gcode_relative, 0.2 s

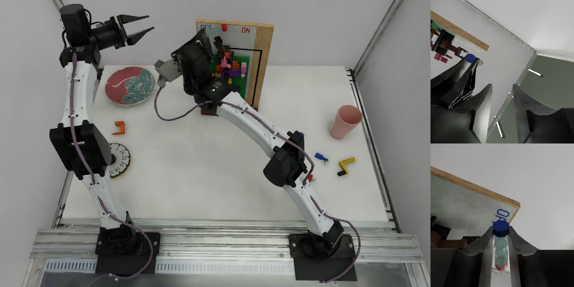R 516 71 390, 99 11 -10, 4 42 91, 20. L 524 228 427, 61 -78 -13, 50 25 83, 28. Camera -169 18 962, 49 2 -87, 1 -100 -1

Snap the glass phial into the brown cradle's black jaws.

T1 G91 G1 X-0.4 Y0.2 Z0.2 A0.0 B0.0 C0.0 S0.0
T2 G91 G1 X0.0 Y0.0 Z0.0 A0.0 B0.0 C0.0 S29.2
